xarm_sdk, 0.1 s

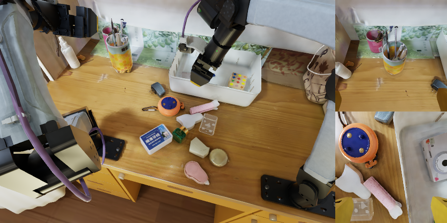R 259 27 139, 0 31 -95, 98 -17 -6, 74. L 190 360 302, 84 2 -55, 3 -100 0, 93. Camera -198 20 560, 56 13 -82, 25 -97 1
right.set_servo_cartesian([258.7, 27.4, 139.2, -176.6, -17.8, 79.3])
right.set_gripper_position(675)
left.set_servo_cartesian([190.3, 360.3, 301.6, 179.6, -56.9, 2.1])
left.set_gripper_position(850)

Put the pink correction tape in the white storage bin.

right.set_servo_cartesian([224.3, 17.8, 157.9, -179.6, -18.7, 69.2])
right.set_gripper_position(683)
left.set_servo_cartesian([190.3, 360.3, 301.7, 179.6, -56.9, 2.0])
